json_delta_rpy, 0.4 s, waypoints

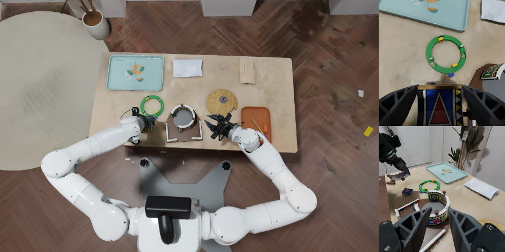R 467 -134 199, 51 74 -44, 83 -56 0, 24. L 473 202 127, 45 -4 -89, 20 -97 14, 64. Camera 112 -71 1398, 26 2 -97, 5 -100 -1

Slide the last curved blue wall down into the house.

{"right": {"position": {"x": -34.4, "y": 93.0, "z": 17.9}, "rotation": {"roll": 7.3, "pitch": -3.0, "yaw": 7.9}}, "left": {"position": {"x": 4.8, "y": -91.3, "z": 57.8}, "rotation": {"roll": -4.7, "pitch": -1.4, "yaw": -22.5}, "grip": 0.28}}
